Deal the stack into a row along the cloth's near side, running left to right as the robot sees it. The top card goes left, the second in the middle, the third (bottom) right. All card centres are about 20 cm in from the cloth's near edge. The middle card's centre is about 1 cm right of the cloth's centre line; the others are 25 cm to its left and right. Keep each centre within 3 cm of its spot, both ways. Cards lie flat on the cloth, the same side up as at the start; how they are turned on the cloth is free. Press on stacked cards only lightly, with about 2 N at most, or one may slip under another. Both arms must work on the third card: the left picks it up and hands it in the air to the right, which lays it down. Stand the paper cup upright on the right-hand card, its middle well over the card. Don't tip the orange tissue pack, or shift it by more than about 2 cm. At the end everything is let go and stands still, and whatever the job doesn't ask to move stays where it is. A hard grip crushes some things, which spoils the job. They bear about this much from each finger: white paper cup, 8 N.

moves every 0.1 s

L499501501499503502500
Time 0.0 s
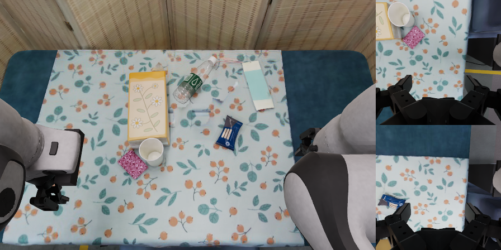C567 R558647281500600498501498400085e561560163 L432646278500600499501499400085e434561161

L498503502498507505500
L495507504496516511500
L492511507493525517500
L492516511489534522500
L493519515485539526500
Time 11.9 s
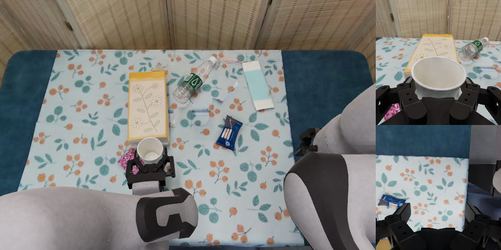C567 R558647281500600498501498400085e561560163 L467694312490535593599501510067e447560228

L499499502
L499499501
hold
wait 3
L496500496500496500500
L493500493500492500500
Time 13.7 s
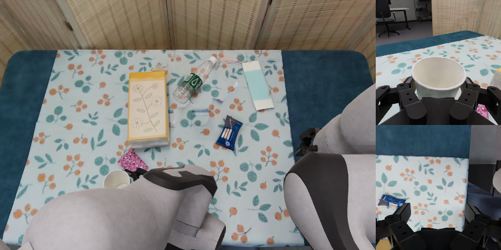C567 R558647281500600498501498400085e561560163 L443694284414534539542502591067e455563231

L469506472501463499500
L469507475502467499500
L473512480503478499500
L477515483503486499500
L485515488504493499500
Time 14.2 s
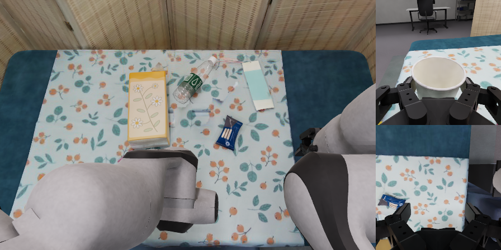C567 R558647281500600498501498400085e561560163 L433697274406533509511504599067e454566237

L491515492504496499500
L496514496504498498500
L498513499504499498500
L499509502504499498500
L499507504504500497500
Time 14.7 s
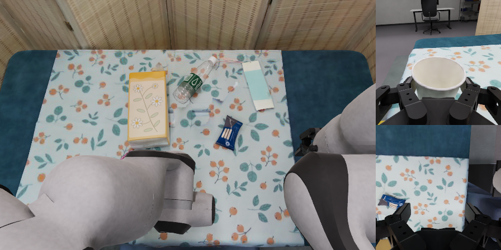C567 R558647281500600498501498400085e561560163 L431700271406532506508504600067e454569241

L500504506504500497500
L500503507504500497500
L500503507504500497500
L500503507504500497500
L500502507504500498500
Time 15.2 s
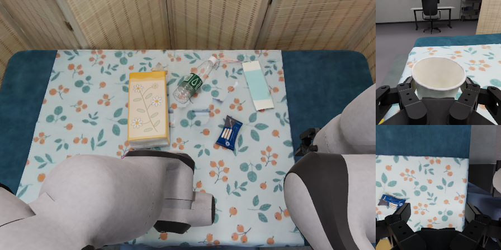C567 R558647281500600498501498400085e561560163 L432701271406533506507503600067e454569241

L499501507503501499500
L499501506
L499500504
hold
hold
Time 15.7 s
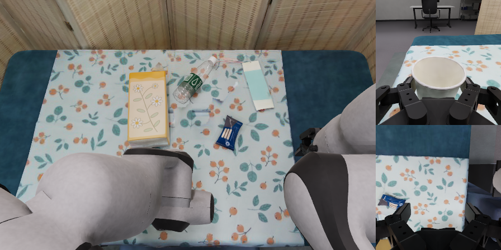C567 R558647281500600498501498400085e561560163 L431702273406534507508500600067e454569241

hold
hold
hold
L500499499500500500518
L500499499500500500518
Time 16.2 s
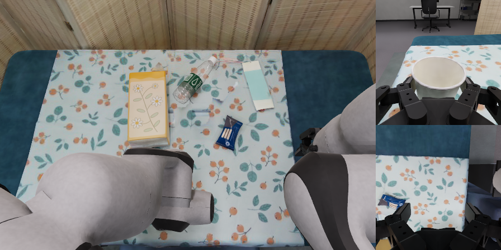C567 R558647281500600498501498400085e561560163 L431702273406534508508500600073e454569241

L500499499500500500517
L500499499500500500506
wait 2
L507498498
L513496497
L526493496
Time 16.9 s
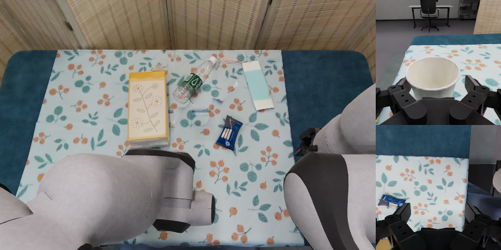C567 R558647281500600498501498400085e561560163 L433702273407535509509500600085e454569241

L536490494
L542483494511491497500
L544478494521483494500
L537476497535472490500
L529473500545464488500
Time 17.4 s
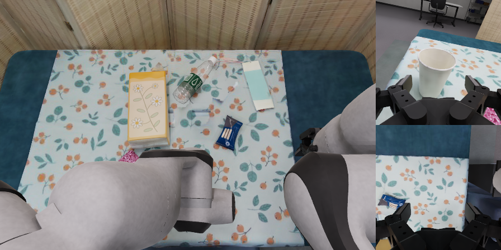C567 R558647281500600498501498400085e561560163 L446698272408539505495475597085e456568238

L520472502550458487500
L515473503552455487500
L511476504552453488500
L510479505552452489500
L509481505551451491494
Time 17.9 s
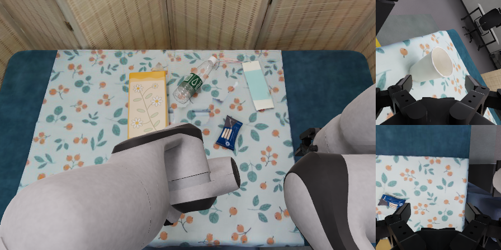C567 R558647281500600498501498400085e561560163 L450690275415551488449425543085e453562230

L509482506550450492494
L509484507549448493494
L509484508548447493500
L509485509546446495500
L509485510545445495500
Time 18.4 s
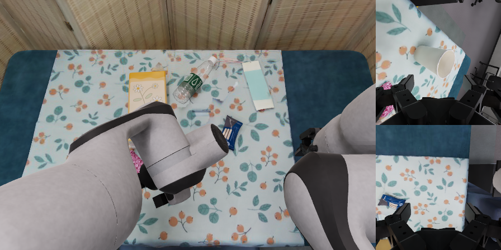C567 R558647281500600498501498400085e561560163 L451686279428565476448427456079e448559224

L509487511544443497500
L509488512542442497500
L509490513540441498500
L509492513539441498500
L508494514538439499500
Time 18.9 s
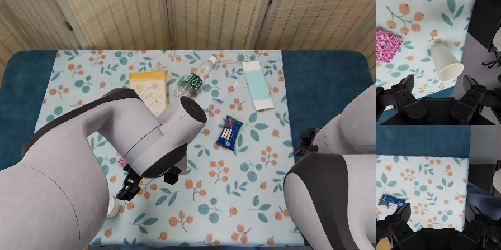C567 R558647281500600498501498400085e561560163 L451684284445578471505468405079e444557220

L508495514536439499500
L508497514534438499500
L507499513533437498500
L507501512531436498500
L506503511530435498500
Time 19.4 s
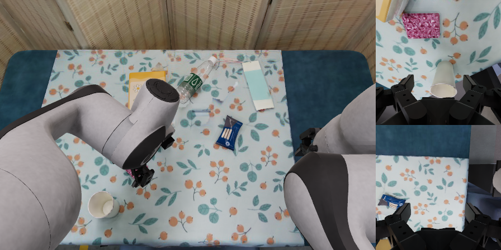C567 R558647281500600498501498400085e561560163 L452685290461588473568508427079e442556218

L506505510528434498500
L506507511527434498500
L506509510525433497500
L505511511524433496500
L505515511522433495500
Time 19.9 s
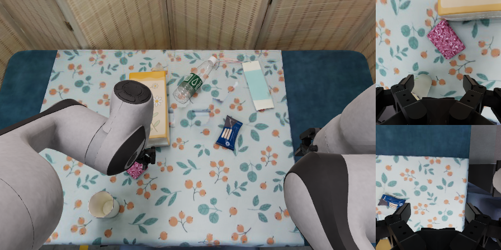C567 R558647281500600498501498400085e561560163 L452691296480596482596523517079e440556218

L504519512521433494500
L503531514516445494500
L503542515511458494500
L504546514506474495500
L504546513502486496500
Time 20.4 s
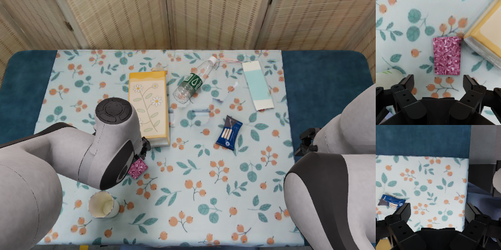C567 R558647281500600498501498400085e561560163 L452702299490599493570512570079e439557223

L504537511500493497500
L504527511500496498500
L503514513501497498500
L503505514
L502500514
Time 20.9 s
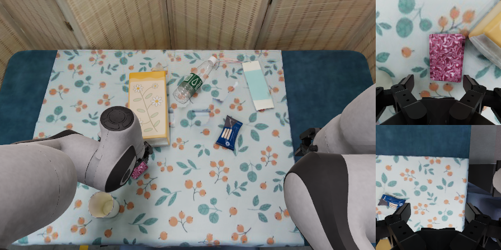C567 R558647281500600498501498400085e561560163 L453711299492599491568512572079e440561232

L501498513
L501498512
L501499510
L502501506
L503502502
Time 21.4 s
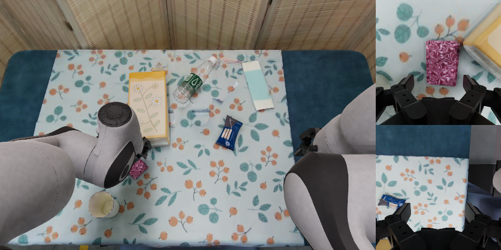C567 R558647281500600498501498400085e561560163 L452710302493600493567510574079e440561232

L504503499
L503502499
L502501499
hold
hold
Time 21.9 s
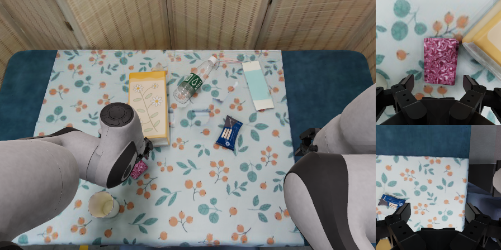C567 R558647281500600498501498400085e561560163 L453711302493600493567510574079e440561233

L499498500
hold
hold
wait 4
L500506499e502502504
L500520498e506508515
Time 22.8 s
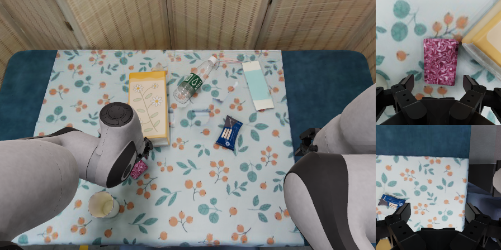C567 R558647281500600498501498400085e561560163 L453711302493600493567510574079e440562233

L499527497e508512520
L500526496e507511519
L500520495
L501512497
L501505499
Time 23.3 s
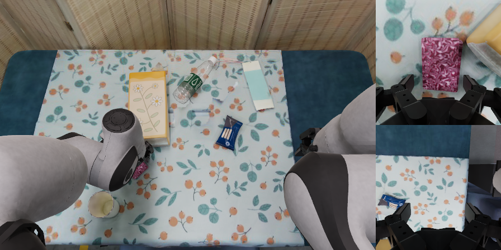C567 R558647281500600498501498400085e561560163 L453718301493600492567510573079e442564238

L501502500
hold
hold
hold
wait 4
L500501500500500500473
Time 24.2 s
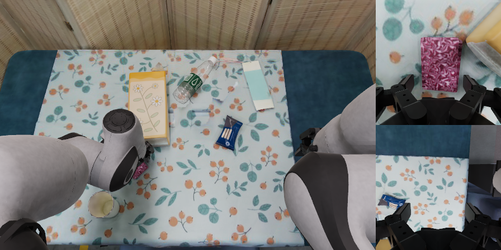C567 R558647281500600498501498400085e561560163 L453718301493600493567510573079e442564238

L500501500500500500473
L500500501500500500473
L499500499499500500488
L496502495
L496503496
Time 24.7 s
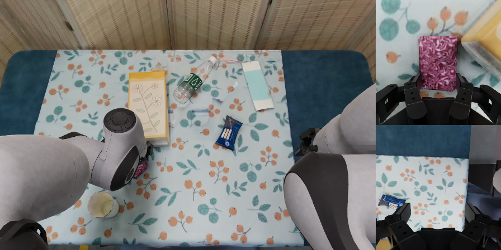C567 R558647281500600498501498400085e561560163 L454717303494600494567509573053e442564238

L496502496
L496502496
L496502496
L496502496
L496502496
L496497496
L496492496
L487484494499500501482
L478476493499500501482
L471471492500500500482
L469466493
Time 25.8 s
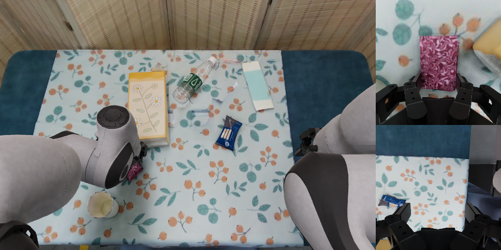C567 R558647281500600498501498400085e561560163 L449716301493599490566512574053e441563237

L477467495503501499490
L485470495503501499490
L495476496503502499490
L501481497503502499490
L503485498503502499490
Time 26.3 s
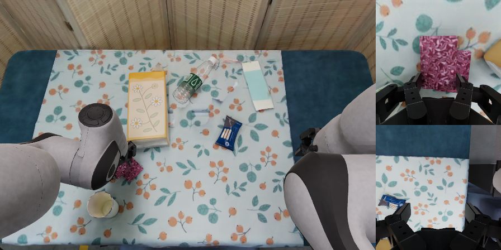C567 R558647281500600498501498400085e561560163 L442711299493599490566512574053e438560231

L504487499503501499490
L504487500503501499490
L504486501503501499490
L504487500503501499490
L503490499
